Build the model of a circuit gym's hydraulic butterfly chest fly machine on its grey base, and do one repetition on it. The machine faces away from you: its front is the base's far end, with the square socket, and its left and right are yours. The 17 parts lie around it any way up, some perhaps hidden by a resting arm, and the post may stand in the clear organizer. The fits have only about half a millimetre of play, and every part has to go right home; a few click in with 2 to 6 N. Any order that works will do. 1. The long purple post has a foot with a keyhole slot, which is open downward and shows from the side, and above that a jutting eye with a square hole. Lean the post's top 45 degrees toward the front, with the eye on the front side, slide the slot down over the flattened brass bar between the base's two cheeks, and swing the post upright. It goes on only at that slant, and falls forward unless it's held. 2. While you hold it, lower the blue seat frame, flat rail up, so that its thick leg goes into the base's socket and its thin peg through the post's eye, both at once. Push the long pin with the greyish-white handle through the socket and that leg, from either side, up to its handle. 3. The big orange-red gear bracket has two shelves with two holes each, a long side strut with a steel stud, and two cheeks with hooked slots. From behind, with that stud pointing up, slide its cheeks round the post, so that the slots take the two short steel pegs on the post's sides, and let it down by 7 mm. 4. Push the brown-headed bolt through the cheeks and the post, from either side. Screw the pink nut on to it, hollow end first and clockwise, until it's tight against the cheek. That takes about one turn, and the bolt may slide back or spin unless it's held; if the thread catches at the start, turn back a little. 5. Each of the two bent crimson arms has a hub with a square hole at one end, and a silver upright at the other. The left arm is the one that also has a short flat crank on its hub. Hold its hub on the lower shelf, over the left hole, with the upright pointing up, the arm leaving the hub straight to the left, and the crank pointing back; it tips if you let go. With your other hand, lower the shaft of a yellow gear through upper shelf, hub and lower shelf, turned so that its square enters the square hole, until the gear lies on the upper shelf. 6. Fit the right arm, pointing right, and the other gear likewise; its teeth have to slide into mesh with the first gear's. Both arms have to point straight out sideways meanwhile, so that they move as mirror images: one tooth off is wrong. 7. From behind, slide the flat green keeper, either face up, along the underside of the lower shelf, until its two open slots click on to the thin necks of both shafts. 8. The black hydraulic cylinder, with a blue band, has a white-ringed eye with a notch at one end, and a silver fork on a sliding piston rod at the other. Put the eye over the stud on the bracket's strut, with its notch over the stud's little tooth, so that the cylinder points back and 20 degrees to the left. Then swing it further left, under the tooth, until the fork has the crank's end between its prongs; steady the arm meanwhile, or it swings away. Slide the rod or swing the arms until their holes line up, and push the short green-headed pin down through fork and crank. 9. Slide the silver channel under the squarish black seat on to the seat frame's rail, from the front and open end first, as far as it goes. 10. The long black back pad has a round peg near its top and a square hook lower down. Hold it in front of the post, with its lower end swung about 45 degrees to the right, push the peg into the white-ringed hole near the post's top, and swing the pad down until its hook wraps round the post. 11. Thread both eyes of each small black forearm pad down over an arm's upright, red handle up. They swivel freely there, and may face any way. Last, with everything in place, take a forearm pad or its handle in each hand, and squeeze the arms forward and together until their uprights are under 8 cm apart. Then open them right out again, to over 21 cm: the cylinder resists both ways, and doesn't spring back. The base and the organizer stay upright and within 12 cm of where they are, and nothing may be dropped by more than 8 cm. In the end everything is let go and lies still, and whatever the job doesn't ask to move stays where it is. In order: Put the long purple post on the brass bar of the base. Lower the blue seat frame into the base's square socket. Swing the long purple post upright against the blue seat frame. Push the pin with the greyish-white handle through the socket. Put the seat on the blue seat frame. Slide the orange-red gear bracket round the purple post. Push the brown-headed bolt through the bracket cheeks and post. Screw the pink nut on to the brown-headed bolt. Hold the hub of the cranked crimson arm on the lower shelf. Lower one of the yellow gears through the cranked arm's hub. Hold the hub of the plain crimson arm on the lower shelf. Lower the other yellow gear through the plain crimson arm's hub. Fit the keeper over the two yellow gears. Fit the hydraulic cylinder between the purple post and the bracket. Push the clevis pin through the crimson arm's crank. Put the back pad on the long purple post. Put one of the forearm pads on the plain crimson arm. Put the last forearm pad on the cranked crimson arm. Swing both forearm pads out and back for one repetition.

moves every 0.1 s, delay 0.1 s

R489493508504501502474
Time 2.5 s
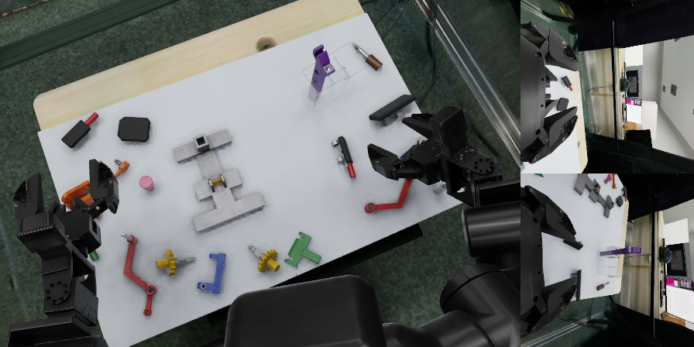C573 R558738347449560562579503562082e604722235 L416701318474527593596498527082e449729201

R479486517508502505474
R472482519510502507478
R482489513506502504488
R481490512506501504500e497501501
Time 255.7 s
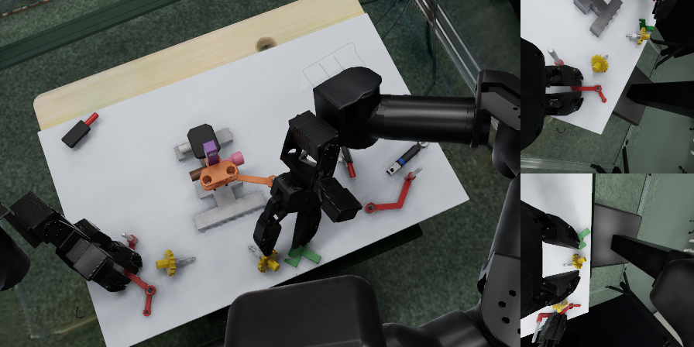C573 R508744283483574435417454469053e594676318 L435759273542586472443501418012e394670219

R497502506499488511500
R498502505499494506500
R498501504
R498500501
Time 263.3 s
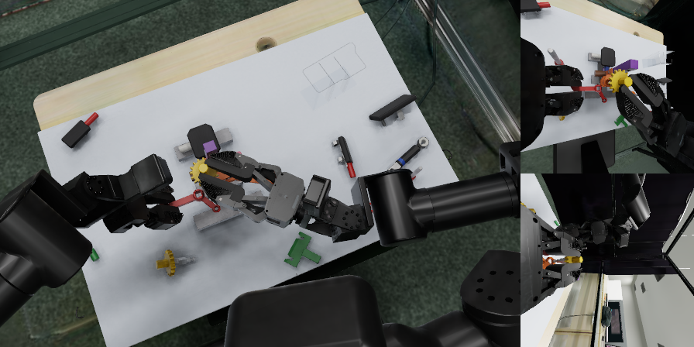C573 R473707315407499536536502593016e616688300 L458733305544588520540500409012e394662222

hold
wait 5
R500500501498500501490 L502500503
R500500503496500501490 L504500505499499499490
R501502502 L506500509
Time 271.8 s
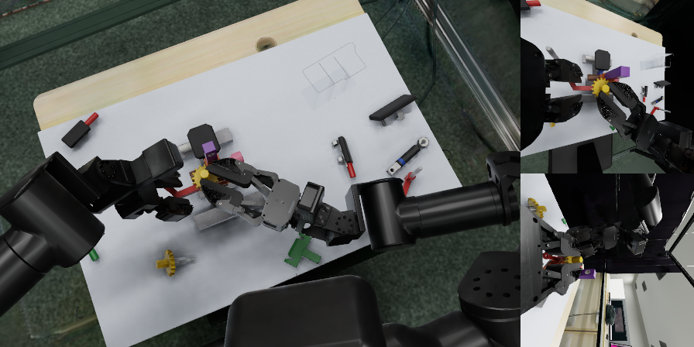C573 R472719316407499537537503593016e613694299 L462734310544588519541499409029e396663229

R499502500
R499502501
R500502501
R502502502
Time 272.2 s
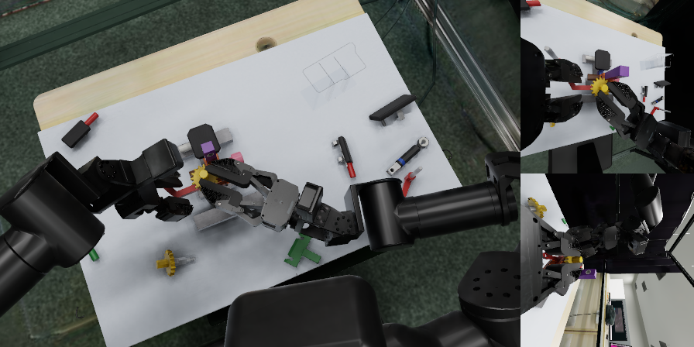C573 R472720316407499537537503593016e612694299 L462734310544588519541499409029e396663229

R502501500
R501501499
hold
hold
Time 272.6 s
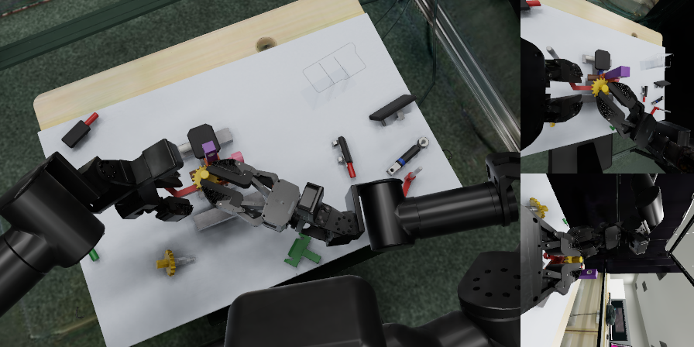C573 R473720316407500537537503593016e613694299 L462734310544588519541499409029e396663229

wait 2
R500501500
R500503500
R500505500
R500505500
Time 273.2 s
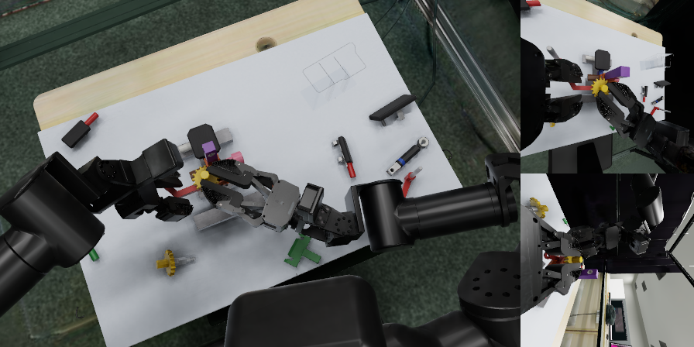C573 R473721316407499537537503593016e612695298 L462734310544588519541499409029e396663229

R500503500
R500502500
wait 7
R500501500500500500514
R500500500500500500511
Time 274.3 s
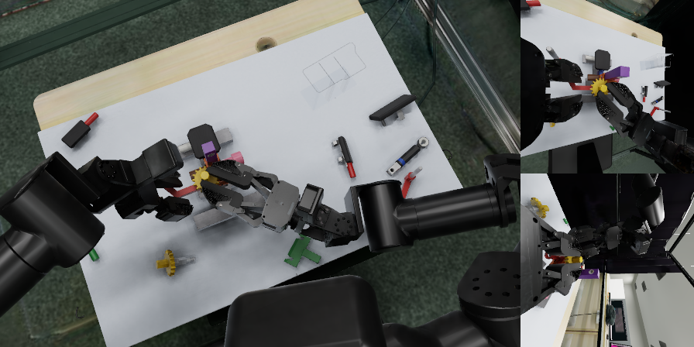C573 R472722316407499537537503593016e612695298 L462734310544588519541499409029e396663229

R500499500500500500508
R500497500
R500495500
R500495500
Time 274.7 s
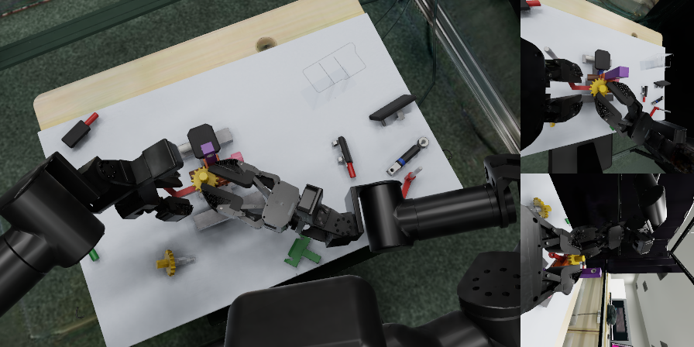C573 R473723316407500537537503593025e612695298 L462734310544588519541499409029e396663229

R500495500
R499494500
R499494500
R499494499
R499494499
R499494500
R499494500
R499494499
R499494499
R499494500
R499494500
R506494497 L496493499
R513494494 L493486498
R516494491 L490481498
R516493490 L490479498
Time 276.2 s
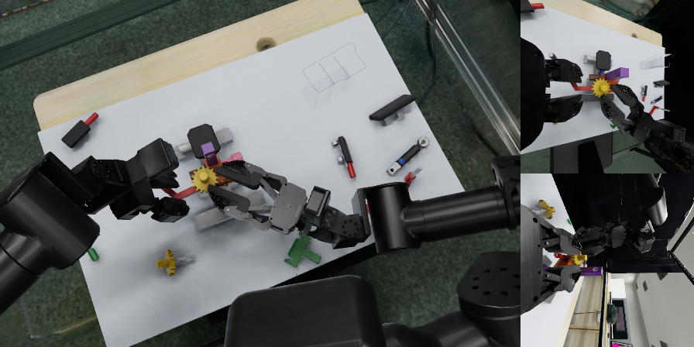C573 R477723315407500537537502593025e615693297 L461731309544588519541499409029e395662227

R515493491 L483478495
R514494492 L476477492501500499500
R510494494 L479483495
R510494494 L477489493
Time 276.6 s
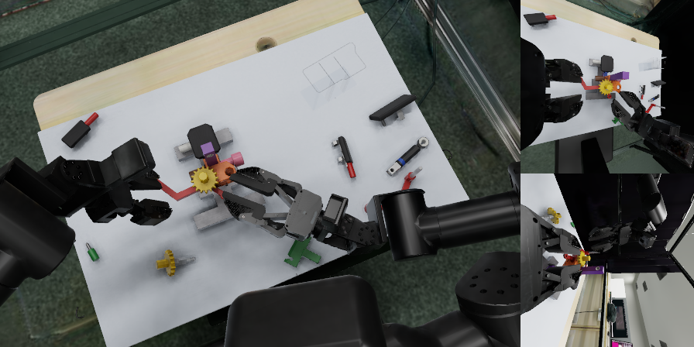C573 R483723312407500537537503593025e620690294 L453724306545587519541498409029e393658221

R512493493 L472492489
R510494495 L475495491
R514491507500501496528 L483507494
R521487518500501490528 L486517495
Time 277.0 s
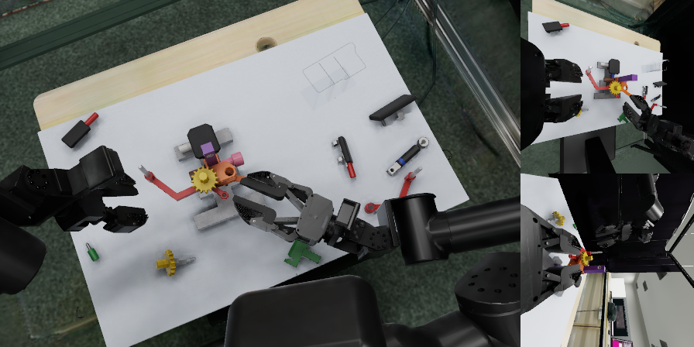C573 R489724311407503538538502593028e624686293 L444721303545587520541500409029e392657213

R517483516501501491520 L489518494
R517486514501501492508 L494511496
R523492515500501490500 L497505499
R521493516501501491500 L497503500499500501500
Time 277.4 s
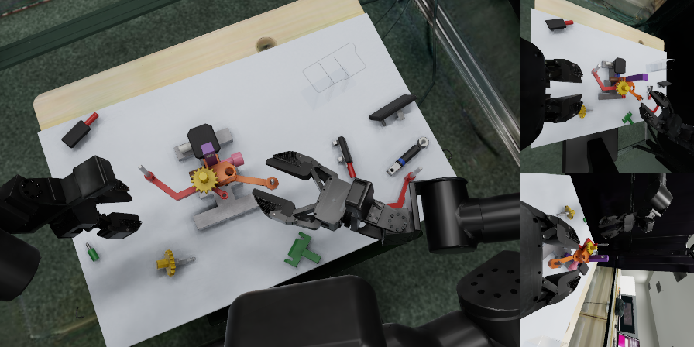C573 R498723318410519540540497592052e632673290 L441726301545587520541499409029e392658210

R520493513500500492500 L498502500
R526496514499501491500
R527496515499502491500
R526497512499502491500
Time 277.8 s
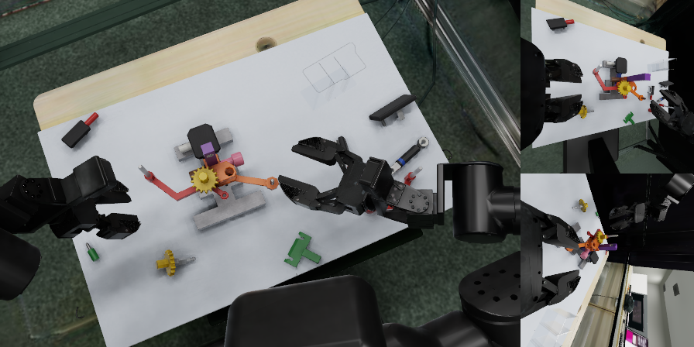C573 R510725325415534541541493591052e637660284 L440727301545587519541499409029e392659210

R527497511499501491500
R527498510498501492500
R528499509498502492500
R529500507497502492500
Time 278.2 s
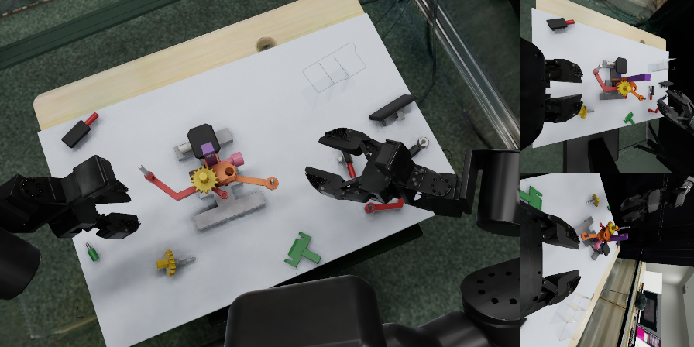C573 R523727330423548542543491590052e641650277 L440727301545588519541499409029e392658210

R528500506497502492500
R529500505498502493500
R529501504497502493500
R529503503496503493500
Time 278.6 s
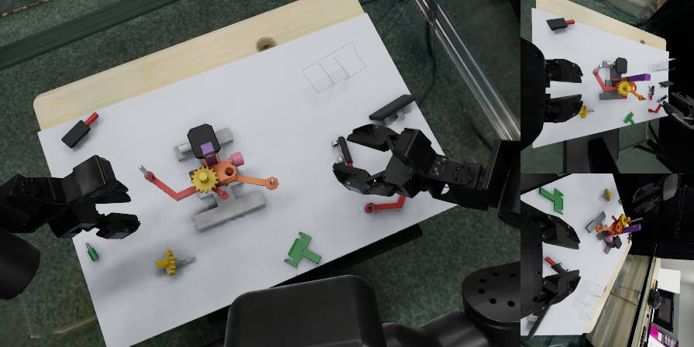C573 R537730332431560541546491589052e642642270 L440727301545588519541499409029e392658210

R529502503497503493500
R531504501496503493500
R530504500496503494500
R529504498496504494500
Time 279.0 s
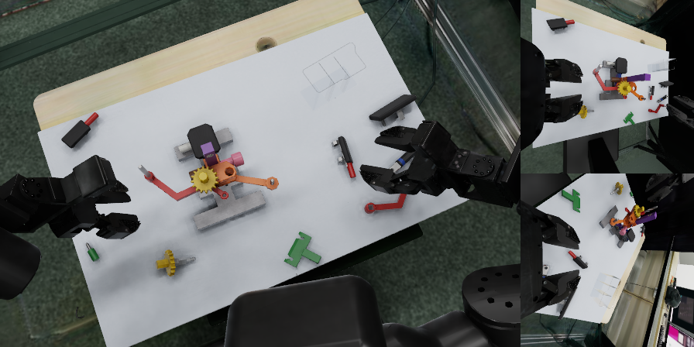C573 R551734332440570540549493587052e642635264 L440727301545588519541499409029e392658210

R530506496495504494500
R529507495495503494500
R529508494495504495500e496485494
R527509491494504495500e495485495
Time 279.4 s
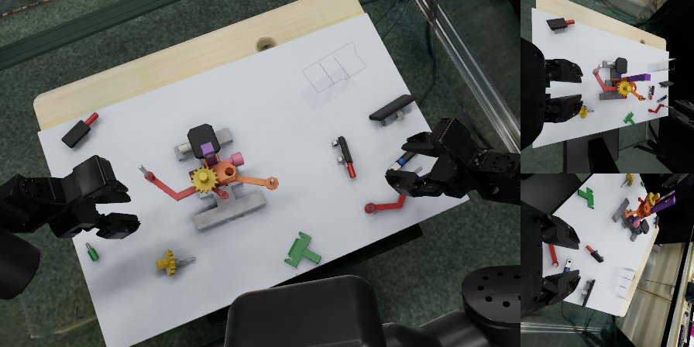C573 R565738330450578537554495584052e642630259 L440727301545588519541499409029e392658210

R525509491494504496500
R514504495497502498500
R510505496498502498500
R508507494498502499500
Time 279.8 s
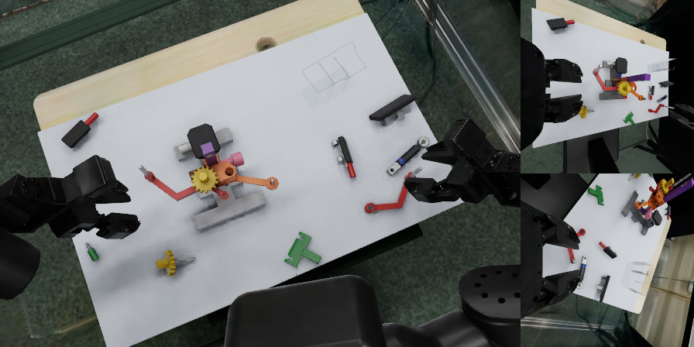C573 R575741327456584533559498581052e640627258 L440727301545588519541499409029e392658210

R509508495498502499500
R507506496499501499500
R504504497499501499500
R502502498
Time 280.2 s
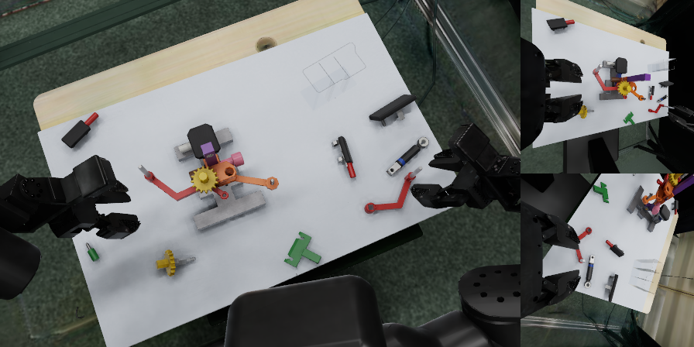C573 R579745325460586532561500579052e640626258 L440727301545588519541499409029e392658210

R502501499500500500500
R501501499500500500500
R501501499499500500500
R501502499
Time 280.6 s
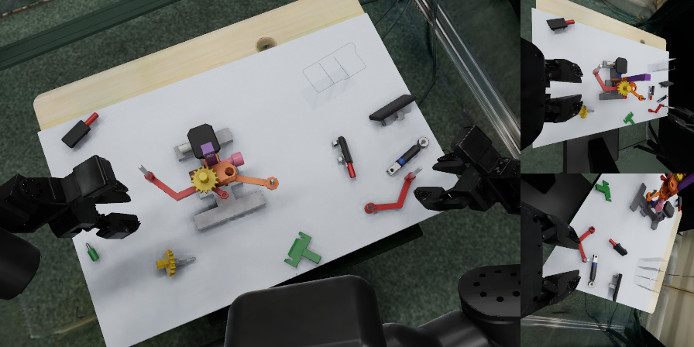C573 R581746324461587531562500578052e640626258 L440727301545588519541499409029e392658210

R500501500500500500500
R497500500
R496498501
R496498501
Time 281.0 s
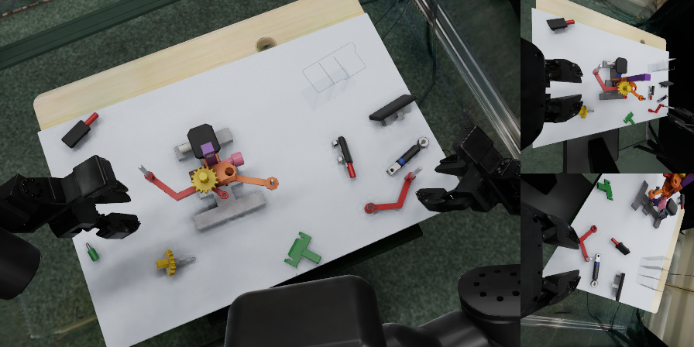C573 R582748323462587530563501578052e640626258 L440727301545588519541499409029e392658210

R496498501
R496498501
R496498501
R496498501
R496498501
R497498501
R498498501
hold
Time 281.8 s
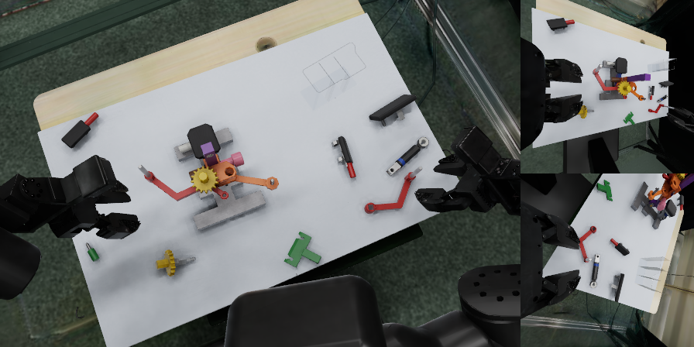C573 R582747323461587530563501578052e640626258 L440727301545588519541499409029e392658210

hold
hold
R496507504501500500478
R493513507501500500478
R493515505500500500483
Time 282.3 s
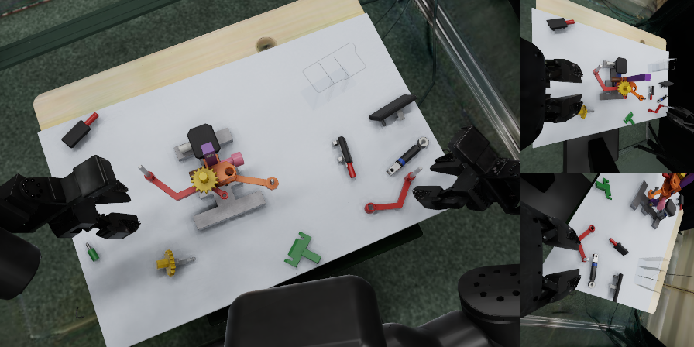C573 R580749325461587531562500578042e641628260 L440727301545588519541499409029e392658210

R497513504500500500494
R499508501
R500506501
R499507502
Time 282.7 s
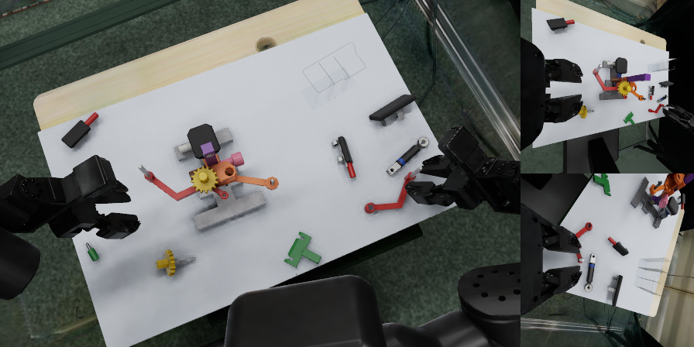C573 R578752326460586532562500578031e641632264 L440727301545588519541499409029e392658210

R499508502
R501505500
R502505500
R501506501
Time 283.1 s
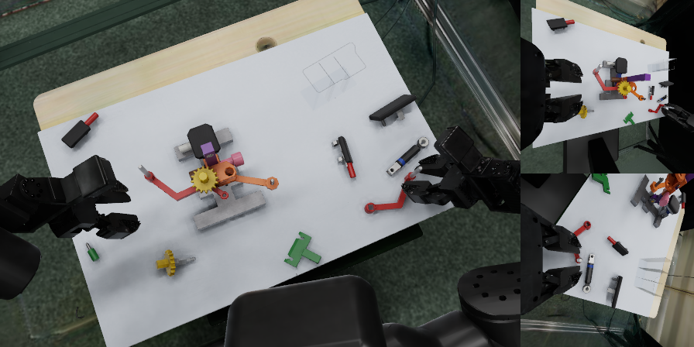C573 R577754327460586532562500578031e642634266 L440727301545588519541499409029e392658210

R500507501
R500507500
R501505500500500499469
R502503499500500499469
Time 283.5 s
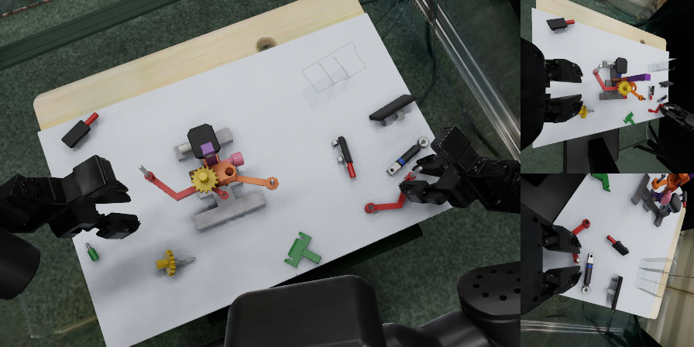C573 R576756327460586532562500578026e642636267 L440727301545588519541499409029e392658210

R503502499499500499479
R502502499499500499486
R502502499499500500486
R502502499500500500486
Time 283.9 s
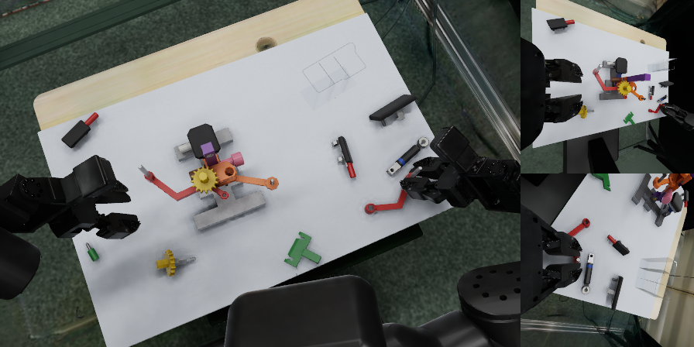C573 R576756328460586531562500579016e642636267 L440727301545588519541499409029e392658210

R502502499
R502502498
R502502498
R502502498
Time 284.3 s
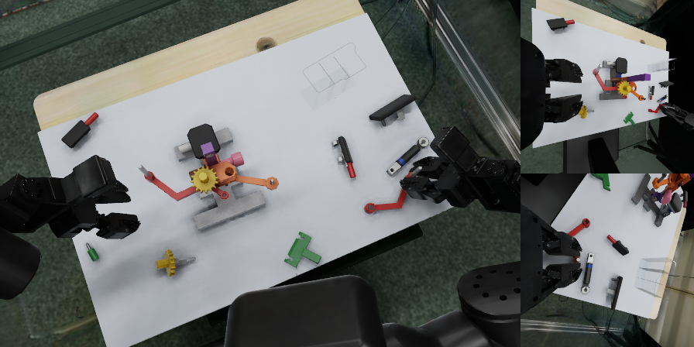C573 R576756328460586532562499579016e642636267 L440727301545588519541499409029e392659209

R502502498
R502502498
R502502498
R502501498
R502501498
R502501499
R501501499
R501501499
R501501499
R501501499
R501501499
R501501499
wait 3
L501509490502501492522
L502518480504502485522
L498526473502501483517
L501526473502502483507
